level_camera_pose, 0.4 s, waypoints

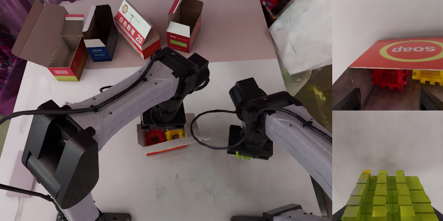R 167 668 188, 1 100 -3, 98 -1 -19, 50. L -60 619 246, -26 97 -5, 96 26 10, 57. Camera 722, -5 90 43, 100 6 0
R542667297501600497598499481050 L485655311474597495596526510057

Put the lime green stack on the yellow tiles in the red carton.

R535643315508600502599492490046 L473646317495600500600505492063
